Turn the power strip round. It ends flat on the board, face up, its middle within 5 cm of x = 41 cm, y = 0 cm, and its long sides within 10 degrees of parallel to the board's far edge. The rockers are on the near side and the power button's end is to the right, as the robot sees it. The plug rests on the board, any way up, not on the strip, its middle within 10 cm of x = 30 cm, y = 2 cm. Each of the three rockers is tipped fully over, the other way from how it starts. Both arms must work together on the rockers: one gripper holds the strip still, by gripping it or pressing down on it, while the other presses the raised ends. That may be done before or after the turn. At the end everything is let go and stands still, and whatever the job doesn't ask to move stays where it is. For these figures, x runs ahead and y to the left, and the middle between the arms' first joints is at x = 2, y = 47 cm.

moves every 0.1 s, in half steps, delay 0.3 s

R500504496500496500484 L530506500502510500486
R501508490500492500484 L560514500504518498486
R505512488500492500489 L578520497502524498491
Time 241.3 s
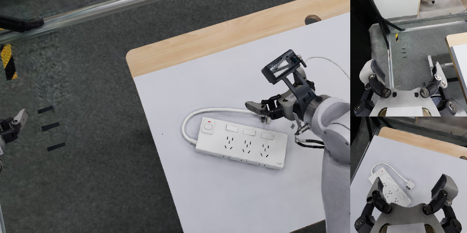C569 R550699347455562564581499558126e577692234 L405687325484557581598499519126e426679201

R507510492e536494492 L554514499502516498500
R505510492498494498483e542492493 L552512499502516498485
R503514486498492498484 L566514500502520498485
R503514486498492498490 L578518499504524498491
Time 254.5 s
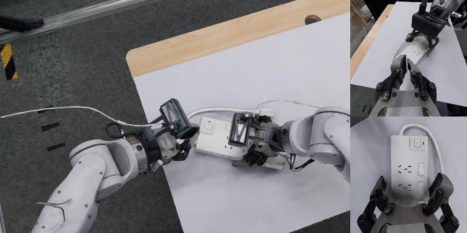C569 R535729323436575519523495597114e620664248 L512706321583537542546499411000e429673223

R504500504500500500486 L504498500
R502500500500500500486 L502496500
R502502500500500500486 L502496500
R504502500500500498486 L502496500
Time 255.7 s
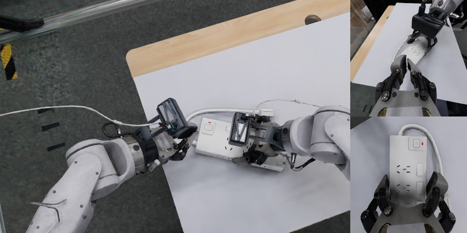C569 R535728323436574518522496597097e621663249 L511704321583536542546499411000e427672223

R500482504
R500482504 Le490494507
R500488504 Le490494507
R500492504
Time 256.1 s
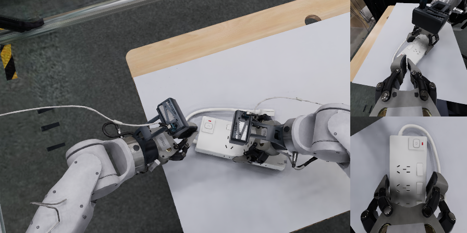C569 R535725323436574518522496597097e622661249 L511704321583536542545499411000e427672223

R502494504
R500494504
R500496504
R500496504
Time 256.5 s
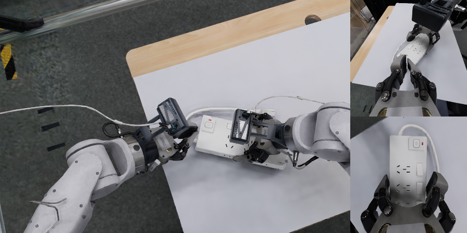C569 R535723323436574518522496597097e623660250 L512704321583536542545499411000e426671223

R500496504
R500496504
R500496504
R500496504
R500496504
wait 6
R506500506500510500490 L492500499500498500500
R515500509500520500490 L484500497500496502500
R522502507500530498490 L480502495498494502500
R526504506498536498490 L480498495
R526502504498536500490 L482498495498496502500
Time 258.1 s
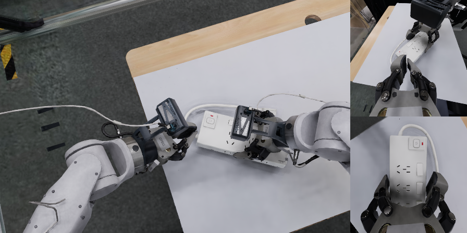C569 R536722325437574522528495596097e623660249 L511704321583536543546499411000e425671223

R526502506500536502490 L480498497498494502500
R524502506500536502490 L482496497498494500500
R526504506498536500490 L480498497498494502500
R524502506498536500490 L480496497
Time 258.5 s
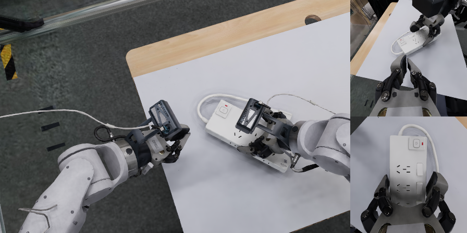C569 R542722328445574538552495585097e625659244 L507704320581538545549499413000e423671220

R525502508500538500490e484530465 L480496495500496502500
R525502508500538502490e480534465 L480498495498494502500
R524500506500538502490 L482498495498494500500
R527500508500538502490 L480496497498494500500
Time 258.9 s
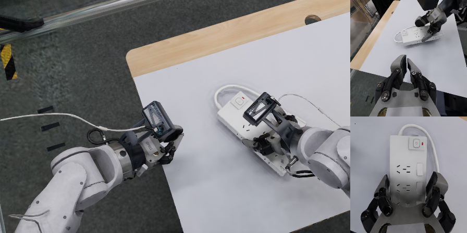C569 R549723331458575552573494568097e624662238 L503704319579540547552499415000e421672218

R525500508500536502490 L478498497
R525502508500536502490 L480498497500496502500
R523498509500536502490 L480498495498494502500
R523500509500536502490 L482498495498494502500
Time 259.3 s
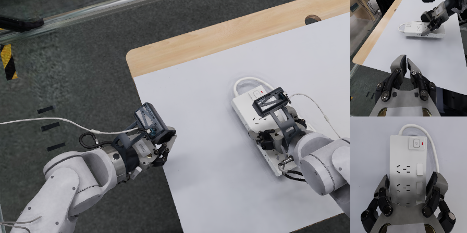C569 R555723333474574562590495544097e620668233 L499703318576541550555498417000e419672215

R523498511500536500490 L482496497500494502500
R523500509500538500490 L480498497498494502500
R523500511500538502490e458536501 L480498495
R523502509500536502490e452540499 L480498497498496502500
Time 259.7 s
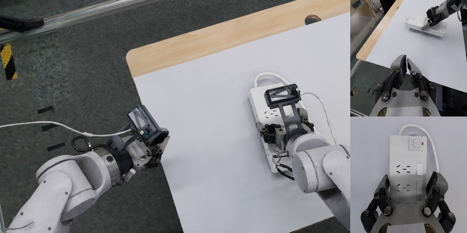C569 R562723336492574566598495518097e615673232 L495703318574543552558499419000e417671213

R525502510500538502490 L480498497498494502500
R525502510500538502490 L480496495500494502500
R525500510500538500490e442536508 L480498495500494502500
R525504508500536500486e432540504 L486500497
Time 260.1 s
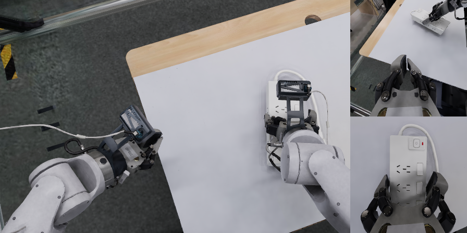C569 R568723337511574566599495490097e608679232 L491703317572544554561499421000e415671211

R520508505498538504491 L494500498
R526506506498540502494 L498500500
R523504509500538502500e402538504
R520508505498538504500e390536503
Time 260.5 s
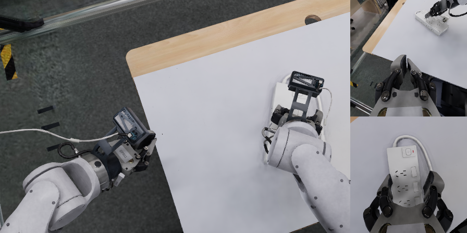C569 R575722340529574561593495463081e597686235 L488702316569545556563499422000e414671209

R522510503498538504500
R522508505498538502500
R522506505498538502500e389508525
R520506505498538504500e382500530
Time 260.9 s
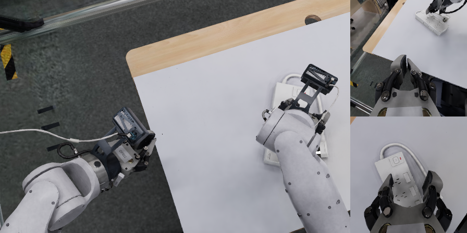C569 R581722341545573551579495439078e580691237 L488702316569545556563499422000e413671208

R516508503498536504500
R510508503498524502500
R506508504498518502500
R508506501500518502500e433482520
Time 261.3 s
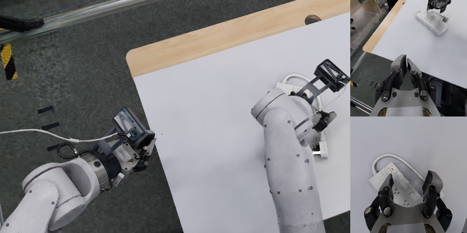C569 R586721342556573539562495421078e562693242 L488702316569545556563499423000e413671208

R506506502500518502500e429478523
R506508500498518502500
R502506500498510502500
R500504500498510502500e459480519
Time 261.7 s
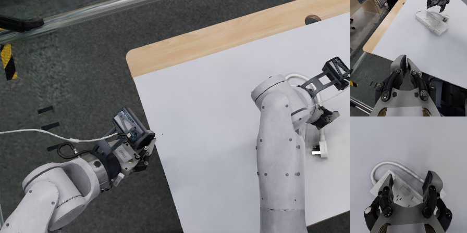C569 R590722343562573529547496412078e549689248 L488702316569545556563499423000e414671208

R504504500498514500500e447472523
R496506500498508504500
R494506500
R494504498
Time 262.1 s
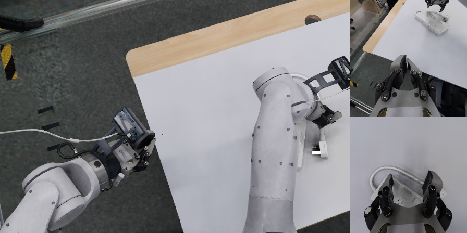C569 R592722343564573523538495407078e541686251 L488702316569545556563499423000e414671208

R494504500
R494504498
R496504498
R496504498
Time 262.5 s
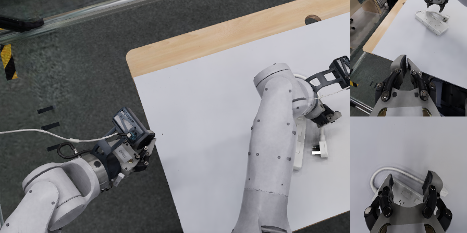C569 R592722343564574521535496407078e537684253 L488702316569545556563499423000e414671208

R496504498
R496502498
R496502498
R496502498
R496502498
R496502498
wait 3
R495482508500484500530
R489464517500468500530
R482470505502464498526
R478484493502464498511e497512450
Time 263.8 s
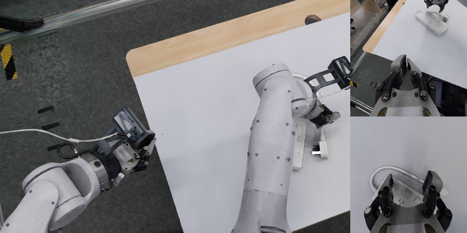C569 R591722344563574522538495408083e537684252 L488702316569545556563499423000e414671208

R471498484500462500505e506516439
R471500480500464500500
R485500485500480498500e534518462 Le500500502
R485500487500478498500
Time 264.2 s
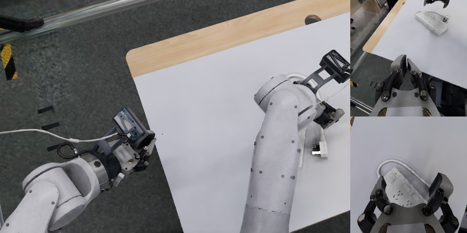C569 R587717345555574538561495421113e538686245 L488702316569545556563499423000e414671208

R477498487500466498500
R473500480500464498500
R475498480502464498500e551514445
R475500482500466498500e555512452
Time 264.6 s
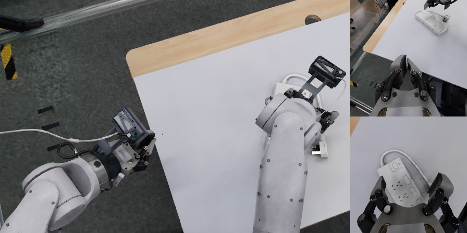C569 R581718342546575548576495435114e543690236 L488702316569545556563499423000e414671208

R483500483500470496500
R483500487500476498500
R495500492500488498500
R494498494500490500500
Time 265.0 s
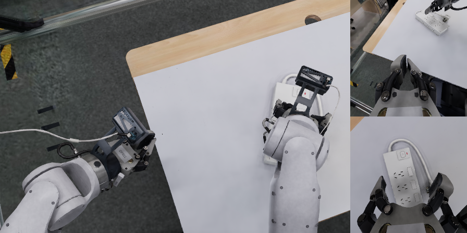C569 R575718338532575558590495457114e551692226 L488702316569545556563499423000e414671208

R490498497502488500500
R492498495502488498500
R492500493500486498500e527502486
R492500495500486500500e527502488
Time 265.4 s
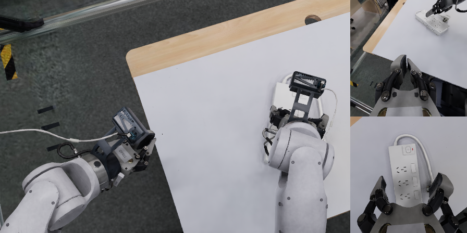C569 R572718337525575561594495467114e554692222 L488702316569545556563499423000e414671208

R496500496500490498500
hold
hold
hold
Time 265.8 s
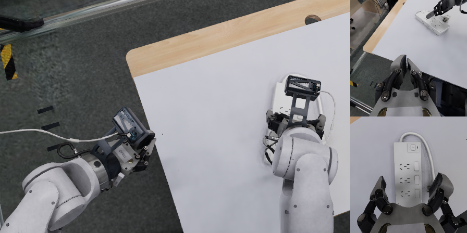C569 R570718335520575564597495476114e558692219 L488702316569545556563499423000e413671208

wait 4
R503520510500498502500
R505540520500496502500
R509554515
R505548510
R502532504
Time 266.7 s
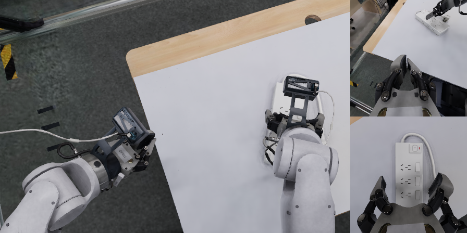C569 R570720337518574565597495478114e559692219 L488702316569545556563499423000e413671208

R502518500
R502512500
R502510500500500500493
R502506498500500500493
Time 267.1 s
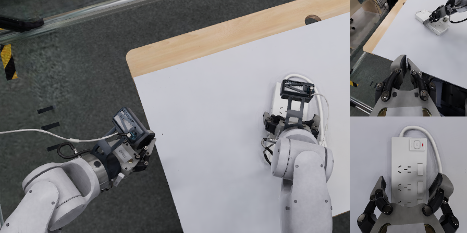C569 R571728338518574565598495479114e559692220 L488702316569545556563499423000e413671208

R502504498498500500486
R502504498498500500486
R502502500500502500486
R500502500500502502486
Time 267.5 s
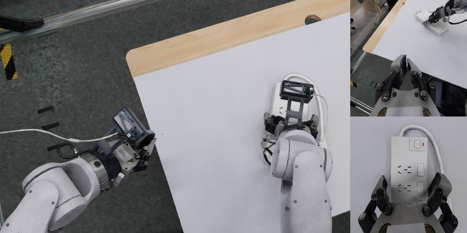C569 R571729339518574565598495479106e560692219 L488702316569545556563499423000e413671208

R500502500500500502486
R500502500500500502493
R500502498500500500493
R500476498498500500493
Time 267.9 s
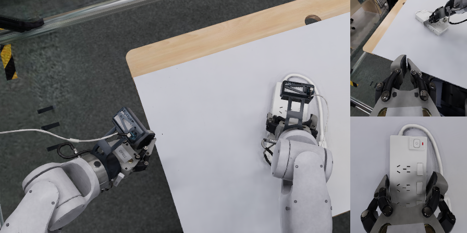C569 R571729339518574565598495479096e560692219 L488702316569545556563499423000e413671208

R500450498
R500456506
R501476510
R500494504
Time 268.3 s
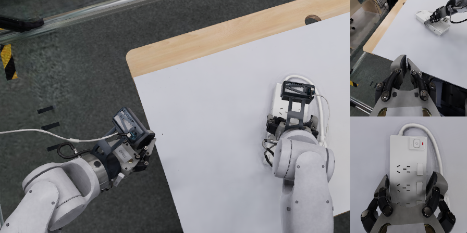C569 R571727337517576563598495479096e560692220 L488702316569545556563499423000e413671208

R500494504
R500496504
R500494504
R500494504
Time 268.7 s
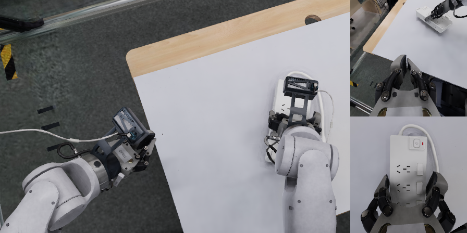C569 R571723338517575564598495479096e560693221 L488702316569545556563499423000e413671208

R500494504
R500494504
R500494504
R500496504
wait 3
R506500504502510500490
R514500505502520500490
R516504507500530502490
R523504509498536502490
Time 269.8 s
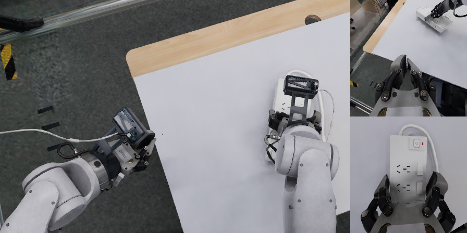C569 R571722338518574564597495478096e559693221 L488702316569545556563499423000e413671208

R521504509498536502490
R523502509500538502490
R523504509500538502490
R523504509500538502490e481496543
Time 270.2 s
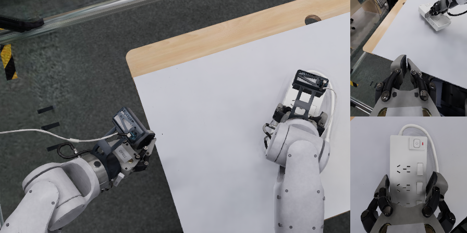C569 R577722340533574559590495457096e554692226 L488702316569545556563499423000e413671208

R523504509498538504490e477492548
R523504509498536502490
R521502509500536502490
R516506507500534502490
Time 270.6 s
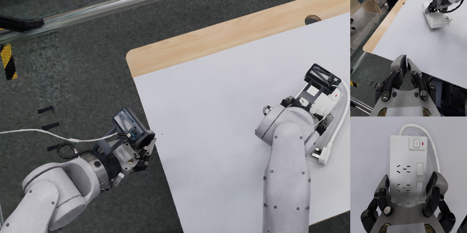C569 R582722341547574548574495433096e548691234 L488702316569545556563499423000e413671208

R510504505500524502490e458480535
R508506503498518502490e456478531
R506506502498518504490
R510504503500520502490
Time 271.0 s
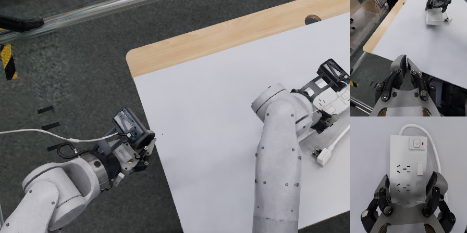C569 R588722343558574535556496417096e543689243 L488702316569545556563499423000e413671208

R508504503500518502490
R508504503498516500490e474478528
R510502501498516500490e470476530
R498506500500510504490
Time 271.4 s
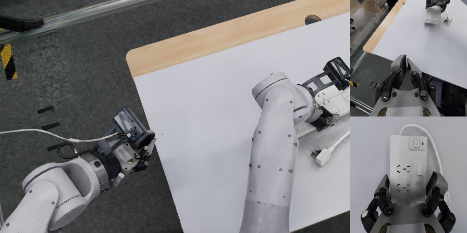C569 R590722343561574527544496410096e538685249 L488702316569545556563499423000e413671208

R496506500
R496504498
R496504498
R496504498
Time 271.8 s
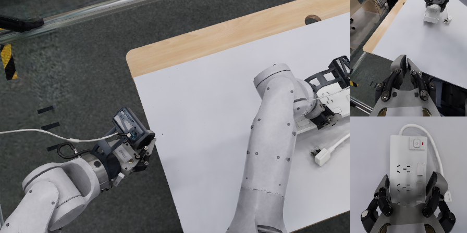C569 R592722344563574522536496407096e535682254 L488702316569545556563499423000e413671208

R496504498
R496504498
R496504498
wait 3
R500516500
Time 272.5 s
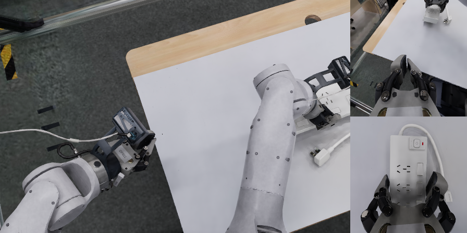C569 R591722344563575522536496407096e534682253 L488702316569545556563499423000e413671208

R500532500
R504530498
R506520498e492496501
R504512500e484492503
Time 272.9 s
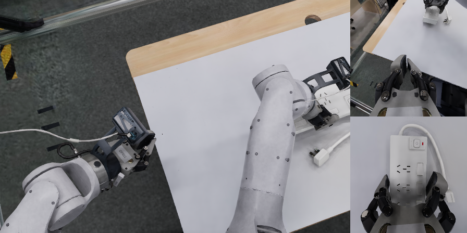C569 R591725344562575522536497407096e534682253 L488702316569545556563499423000e413671208

R498512498
R498506500500500500519
R498504500498500500519
R498504500498500500514
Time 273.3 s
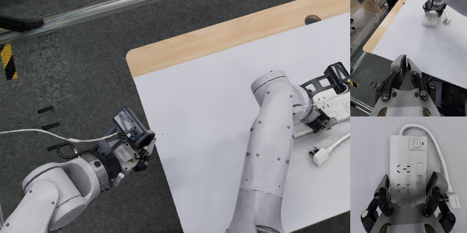C569 R591729343563574522536496407096e534682253 L488702316569545556563499423000e413671208

hold
hold
hold
hold
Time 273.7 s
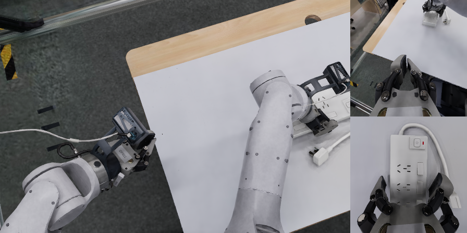C569 R591729343564574521536496407113e534682253 L488702316569545556563499423000e413671208

R502474500
R502446500
R498424506504496502500
R494420506506492502500
R495412508510484499500
R493406510512478497500
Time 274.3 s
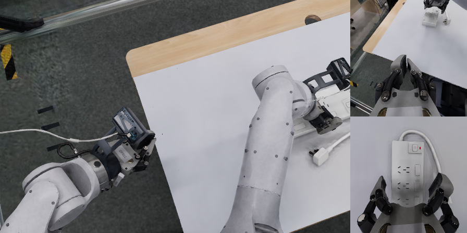C569 R592722343564574521537495407114e532681254 L488702316569545556563499423000e413671208

R498444502506488498500
R500482498e506506496
Re508506497
hold
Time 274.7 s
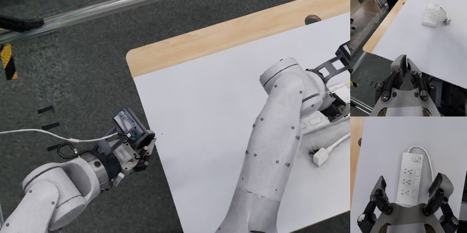C569 R591707345561572532547499412114e529680253 L488702316569545556563499423000e413671208

hold
hold
hold
hold
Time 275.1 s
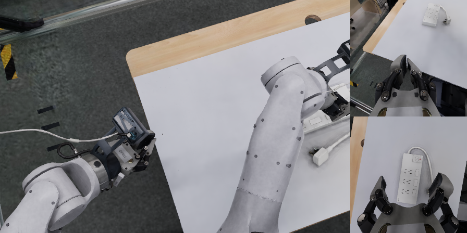C569 R591705345561572533547500412114e530680253 L488702316569545556563499423000e413671208

hold
hold
hold
hold
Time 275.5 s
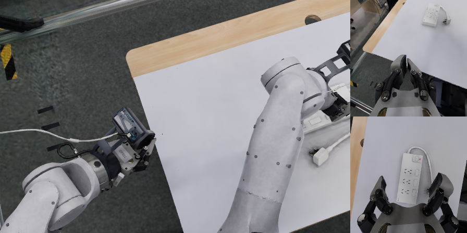C569 R591705345561572532547499412114e530680252 L488702316569545556563499423000e413671208

hold
hold
hold
hold
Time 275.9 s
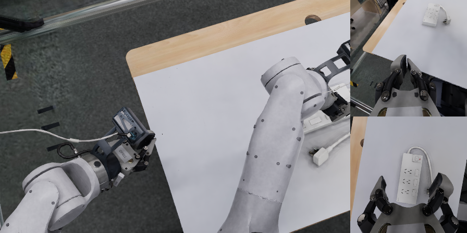C569 R591705345561572532547499412114e530680252 L488702316569545556563499423000e413671208

hold
hold
hold
